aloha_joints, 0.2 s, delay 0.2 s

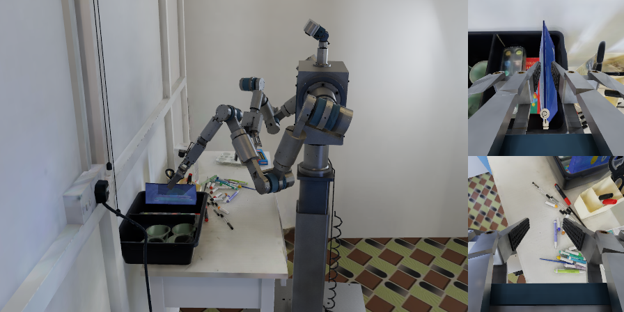R joints 139 -79 -118 -114 64 111 -9, 305 -30 179, 14 55 -82, 97 -25 -1, 64. L joints -109 -107 134 -110 28 110 -38, 560 212 154, 57 8 -82, 11 -99 -1, 20. Camera 83 1828 880, 13 -93 -34, -99 -14 0
[-1.895, -1.863, 2.346, -1.918, 0.494, 1.920, -0.657, 0.21, 2.432, -1.375, -2.053, -1.987, 1.117, 1.935, -0.162, 0.69]

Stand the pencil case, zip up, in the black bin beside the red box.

[-1.857, -1.756, 2.404, -1.894, 0.426, 1.836, -0.769, 0.10, 2.431, -1.380, -2.055, -1.987, 1.116, 1.935, -0.160, 0.71]
